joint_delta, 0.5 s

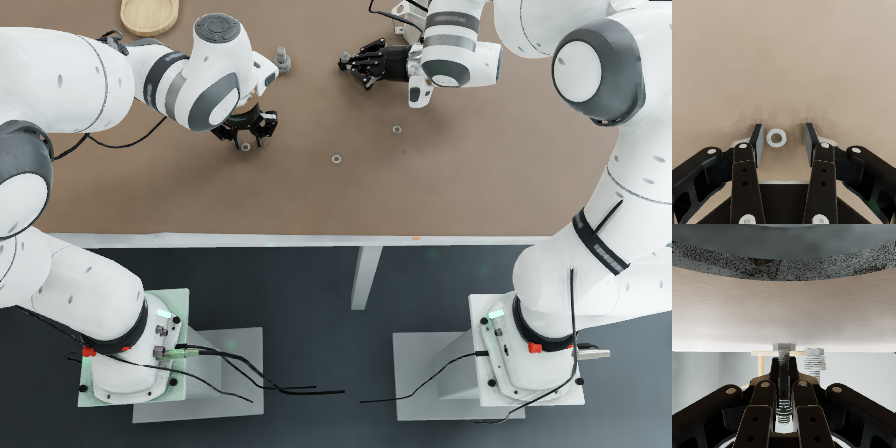R joints -1 25 25 -123 113 141 28, 558 -33 24, 33 85 -41, -93 36 -1, 10. L joints -25 -8 -12 -150 -1 144 -38, 361 174 13, 1 1 -100, 8 -100 0, 42. Camera -219 6 985, 37 -2 -93, 0 -100 2

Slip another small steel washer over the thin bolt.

R503503499501494508504490 L497469504487487478517501
